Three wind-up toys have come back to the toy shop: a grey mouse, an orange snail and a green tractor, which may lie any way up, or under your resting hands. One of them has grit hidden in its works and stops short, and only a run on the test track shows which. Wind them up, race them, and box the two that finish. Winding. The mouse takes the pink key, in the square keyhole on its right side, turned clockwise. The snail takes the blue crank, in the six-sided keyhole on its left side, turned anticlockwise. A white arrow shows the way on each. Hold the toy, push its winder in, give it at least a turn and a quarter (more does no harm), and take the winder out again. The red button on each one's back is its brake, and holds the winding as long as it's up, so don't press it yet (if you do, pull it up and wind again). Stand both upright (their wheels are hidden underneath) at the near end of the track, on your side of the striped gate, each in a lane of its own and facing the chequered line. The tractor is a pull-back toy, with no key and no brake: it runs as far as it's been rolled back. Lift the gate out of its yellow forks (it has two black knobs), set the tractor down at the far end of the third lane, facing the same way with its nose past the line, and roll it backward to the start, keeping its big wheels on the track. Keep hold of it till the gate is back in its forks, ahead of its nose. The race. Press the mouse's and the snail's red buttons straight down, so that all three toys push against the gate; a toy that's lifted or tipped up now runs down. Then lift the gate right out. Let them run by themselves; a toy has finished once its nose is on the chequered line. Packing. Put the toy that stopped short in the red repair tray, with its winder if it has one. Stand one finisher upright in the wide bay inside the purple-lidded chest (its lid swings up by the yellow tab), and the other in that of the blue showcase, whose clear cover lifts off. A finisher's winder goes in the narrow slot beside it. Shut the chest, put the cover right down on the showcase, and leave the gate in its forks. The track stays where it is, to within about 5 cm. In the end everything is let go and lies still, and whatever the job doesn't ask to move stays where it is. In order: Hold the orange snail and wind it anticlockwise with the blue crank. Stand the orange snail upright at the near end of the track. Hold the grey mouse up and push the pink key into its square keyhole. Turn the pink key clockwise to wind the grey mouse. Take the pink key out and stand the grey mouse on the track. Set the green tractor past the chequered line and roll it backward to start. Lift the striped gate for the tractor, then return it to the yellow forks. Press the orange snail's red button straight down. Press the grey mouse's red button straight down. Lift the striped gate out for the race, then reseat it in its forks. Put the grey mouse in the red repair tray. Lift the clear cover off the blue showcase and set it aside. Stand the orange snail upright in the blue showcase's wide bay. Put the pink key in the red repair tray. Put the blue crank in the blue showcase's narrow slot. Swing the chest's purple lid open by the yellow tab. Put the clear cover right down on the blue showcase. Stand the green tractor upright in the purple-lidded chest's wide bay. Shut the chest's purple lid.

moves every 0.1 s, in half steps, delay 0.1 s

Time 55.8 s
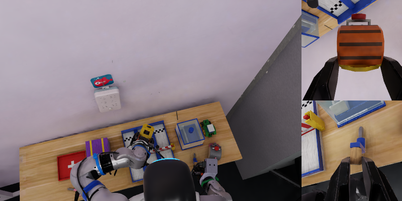C563 R549781313473567570593536501014e570726242 L494744336515570570408484536050e445708292

R484520503
R486518503
R490520498
R496524494494500498490
R500526494494500496490
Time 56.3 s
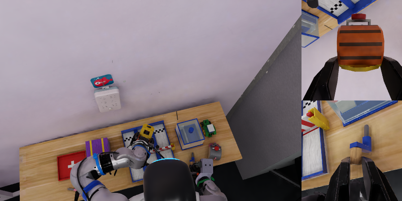C563 R545783314472565571593537502014e568728243 L494744336515570570408484536050e445708292

R496522500
R496516502
R498510500
R500504500
R498502502500500500520
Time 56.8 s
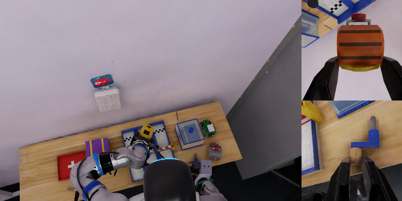C563 R545787313473567569593536501014e567729244 L494744336515570570408484536050e445708292

R498502502500500500520
R500502502500500500515
hold
hold
hold
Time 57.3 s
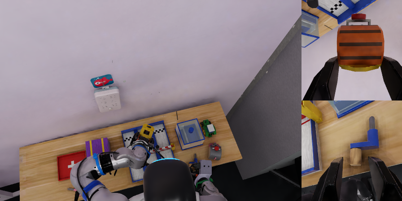C563 R545787313473567569593536501033e567729244 L494744336515570570408484536050e445708292

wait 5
R496474504504494502500 L502502498495496488490
R494448506510490504500 L504502494489490473490
R475434513518482509540 L504504494484486463490
R459436516522476511540 L504502494484484459490
R449440520525472513533 L506500496484484457490
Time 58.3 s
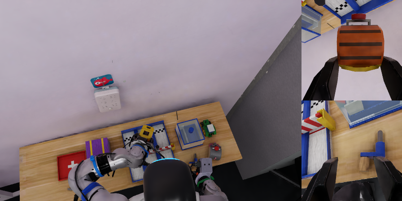C563 R542779315466561572592538511057e569727244 L494745335521572567405499530050e443708289

R445442519527468513514 L504500498484482457490
R443440521529468513505 L504500498484482457490
R443440519530468511500 L504500498484482457490
R443442517530468511500 L504500498484482457490
R443442517529468513500 L504500498484484457490
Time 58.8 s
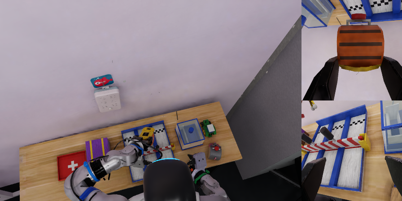C563 R530766320444542572582542540079e571727247 L494746334533571562406530516050e440710283

R443442517529468513500 L504500500484484457490
R445446517528470511500 L504500500484482457490
R447446518528470511500 L504498498484482457490
R451450514526472511500 L504498498486484459490
R466464508518480509500 L504496498489488469490
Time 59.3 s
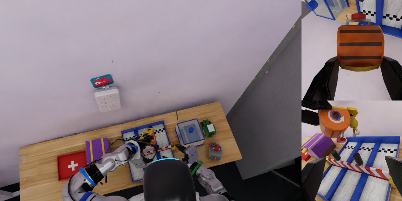C563 R517753324424520562565537567079e571730255 L495746334546567559418557499050e438712278

R472472509514484507500 L504498500491490476490
R474472509514484507500 L504498498491492476490
R473472511514486507500 L504500498491492478490
R480476507512488507500 L506498496493494480490
R484480507510492504500 L506498498495494484490
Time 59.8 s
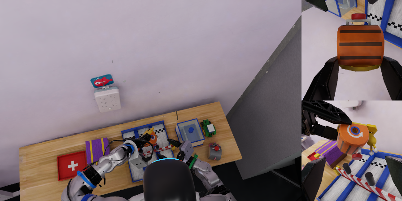C563 R511747326416510553553532578079e569731260 L494746334552563558428569489050e438714275

R490488506506496502500 L506498496497496486490
R496492504 L506500496493492478490
R498494502 L506500494488488465490
R500494504 L506500496484484457490
R500494504 L506498496484484455490
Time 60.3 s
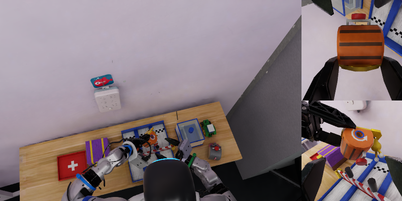C563 R509746326414507551551531581079e569732262 L495747333556558558440578481050e438715273

R500494504 L506496498484484455490
R500494504 L506496496484484455490
R500494502 L506496496484482455490
R500496502 L506496494484482455490
L506496496484484453490
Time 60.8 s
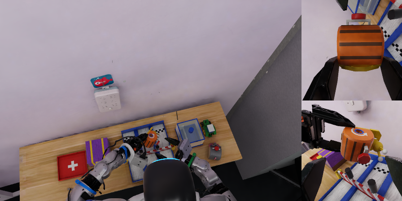C563 R509745326414507551550530581079e569732262 L495747333564547560468588465050e439718268

L504496496484484453490
L504496494484484453490
L506496492484484453490
L506494494484484453490
L508494494484484453490
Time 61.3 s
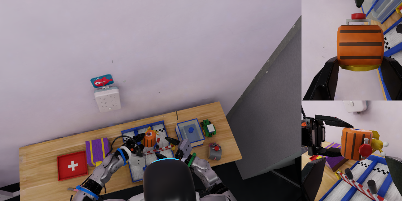C563 R509745326414507551551530581079e569732262 L494748333568533566505587451050e442722264

L506494494484484453490
L506494494484484453490
L504494494484484453490
L506494492486484453490
L506494492486484453490
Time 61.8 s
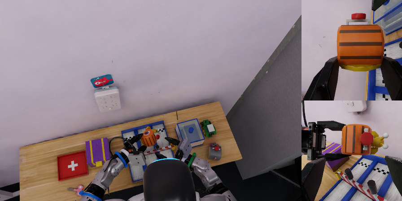C563 R509745326414507551551530581079e569732262 L494748333566521572536575444050e445725261

L506494492486484453490
L506492492489490467490
L506492492495496482490
L506490494500500490490
L508492492500500492490
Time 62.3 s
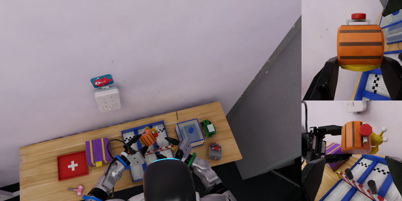C563 R509745326414507551551530581079e569732262 L494748333564515576552564443050e447727259

L508492492500500492490
L508492492500502492490
L508494494500502494490
L508496494
L504500496
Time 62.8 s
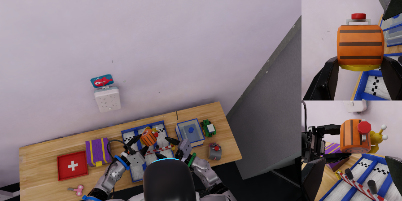C563 R509745326414507551551530581079e569732262 L495747332564513576554562443050e447727258

hold
hold
hold
R486502509498498502500
R475504519
R475510517496498504500
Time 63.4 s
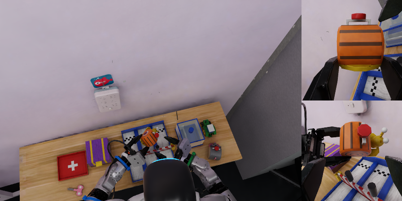C563 R507744329414505551550530581079e568732263 L495747332564513575554562443050e447727258

R479514511
R480512509
R480508507
R488510503
R488508503
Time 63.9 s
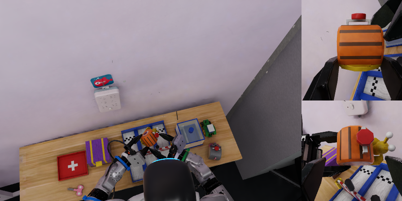C563 R503745331414504551549533581079e564734267 L495747332564513575554562443050e447727258

R486506505
R484506505
R486508505
R490506504
R494506500500498498460
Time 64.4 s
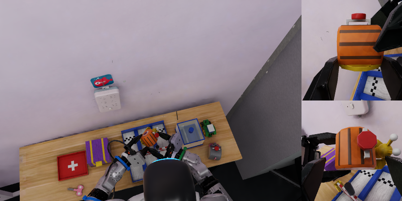C563 R500745332414504551549533581079e563734269 L495747332564513575554562443050e447727258

R496506498500498498460
R496504498500498498460
R498504500500500498460
R498502500500500498460
R496502498500500498460
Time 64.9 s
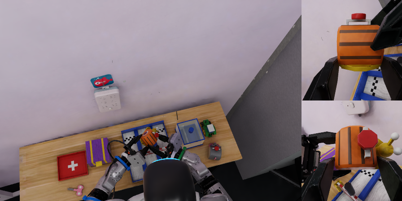C563 R500746332414505550549533581055e562734269 L495747332564513576554562443050e447727258

R496502498
hold
hold
hold
L502498500500500498518
